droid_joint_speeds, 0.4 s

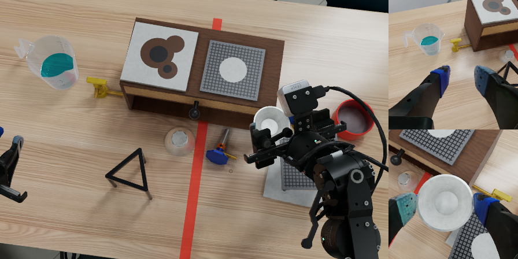R joints 6 27 -10 101 36 14 -56, 335 -119 176, 58 41 -71, 49 -86 -10, 61. L joints 75 -50 -45 122 -56 -12 6, 225 269 251, 83 -23 -51, -26 -96 0, 27. Camera 66 -31 899, 31 5 -95, 16 -99 0

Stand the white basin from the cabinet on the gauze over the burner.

[-0.64, 0.43, 0.49, -0.08, 0.06, 0.47, 0.56, 0.78, 0.00, 0.00, 0.00, 0.00, 0.00, 0.00, 0.00, 0.70]
